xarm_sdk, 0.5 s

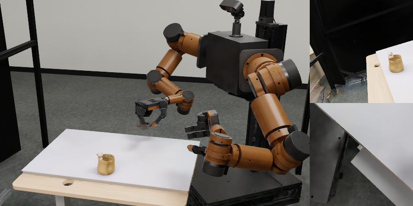R 380 -74 87, 4 40 -91, -85 49 18, 3, tips -98 -83 139, -92 -104 135, -58 -105 125, -37 -90 43, -19 -109 35. L 356 385 211, 81 -38 -45, -23 -91 36, 85, tips -95 66 156, -127 155 153, -103 175 151, -37 91 42, -19 109 34. Camera 980 1681 905, -32 -88 -34, -94 34 0
right.set_servo_cartesian([379.5, -74.0, 87.2, 169.0, 21.4, -124.2])
right.set_gripper_position(16)
right.move_thumb(-97.9, -82.9, 139.3)
right.move_index(-91.7, -104.2, 135.2)
right.move_middle(-57.9, -104.9, 124.6)
right.move_ring(-37.4, -90.5, 42.5)
right.move_little(-18.7, -108.8, 35.0)
left.set_servo_cartesian([356.0, 384.8, 210.8, 141.6, -55.1, 18.8])
left.set_gripper_position(480)
left.move_thumb(-95.0, 65.9, 155.6)
left.move_index(-127.4, 154.6, 153.0)
left.move_middle(-103.4, 175.0, 151.3)
left.move_ring(-37.2, 90.8, 42.1)
left.move_little(-18.7, 109.2, 34.4)

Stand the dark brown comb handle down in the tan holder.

right.set_servo_cartesian([374.5, -53.0, 93.9, 167.3, 25.3, -120.0])
right.set_gripper_position(0)
right.move_thumb(-98.3, -83.2, 139.0)
right.move_index(-91.7, -104.4, 136.0)
right.move_middle(-57.9, -104.9, 124.8)
right.move_ring(-37.4, -90.5, 42.7)
left.set_servo_cartesian([340.9, 360.4, 220.6, 136.9, -52.2, 19.5])
left.set_gripper_position(420)
left.move_thumb(-95.2, 68.2, 153.9)
left.move_index(-120.6, 146.8, 154.0)
left.move_middle(-96.5, 166.6, 152.5)
left.move_ring(-37.4, 90.9, 41.7)
left.move_little(-18.9, 109.3, 33.9)
